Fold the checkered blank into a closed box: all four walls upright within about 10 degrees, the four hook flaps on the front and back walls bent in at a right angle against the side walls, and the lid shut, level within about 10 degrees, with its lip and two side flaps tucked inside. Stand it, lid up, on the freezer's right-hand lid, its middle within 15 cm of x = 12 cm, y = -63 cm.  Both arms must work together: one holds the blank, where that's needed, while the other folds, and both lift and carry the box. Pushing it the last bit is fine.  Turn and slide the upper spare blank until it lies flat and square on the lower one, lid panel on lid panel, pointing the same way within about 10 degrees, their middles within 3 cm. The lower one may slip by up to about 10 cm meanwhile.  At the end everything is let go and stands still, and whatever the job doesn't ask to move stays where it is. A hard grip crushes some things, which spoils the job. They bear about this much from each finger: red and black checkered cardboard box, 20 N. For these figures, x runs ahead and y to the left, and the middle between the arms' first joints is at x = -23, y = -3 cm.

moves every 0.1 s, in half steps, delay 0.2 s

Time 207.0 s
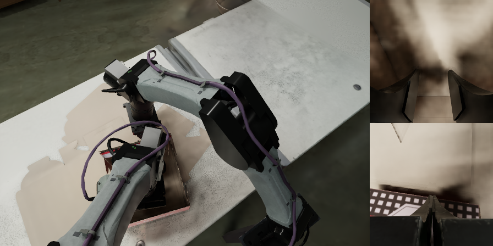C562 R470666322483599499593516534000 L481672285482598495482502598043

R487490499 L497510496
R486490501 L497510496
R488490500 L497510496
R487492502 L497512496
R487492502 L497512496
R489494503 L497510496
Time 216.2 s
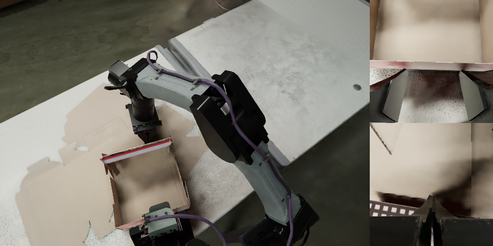C562 R470671322484598490593518531000 L486668270473550583595501531078

R496500491 L508510502
R496500491 L507510499
R495500493 L505506498
R497500494 L504504500
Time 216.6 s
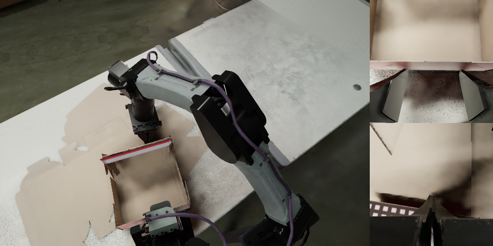C562 R470671322484598491593518531000 L486669270474550582596501530078

R498500495
R499500493
R500500496
R500500496
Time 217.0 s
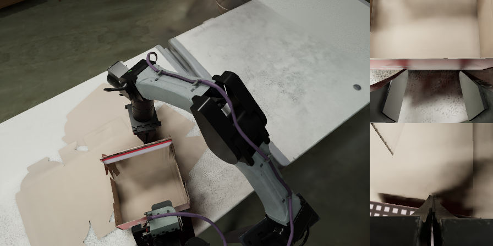C562 R469671322484598492594518530000 L487670270475551582596501528078

R500500496
R500500496
R500500496
R500500496
R500500496
R500500496
R500500496
